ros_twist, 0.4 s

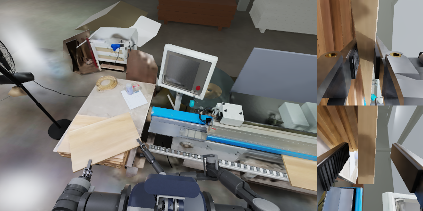R 477 221 153, 74 68 1, -1 0 100, 58. L 286 538 153, 99 10 -1, 1 0 100, 15. Camera -54 42 1288, 63 3 -78, 8 -100 2

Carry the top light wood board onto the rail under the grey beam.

right_twist: {linear: {x: -0.005, y: 0.012, z: 0.002}, angular: {x: 0.00, y: -0.03, z: 0.01}}
right_gripper: {position: 0.018}
left_twist: {linear: {x: 0.000, y: 0.000, z: 0.000}, angular: {x: 0.00, y: 0.00, z: 0.00}}
left_gripper: {position: 0.000}
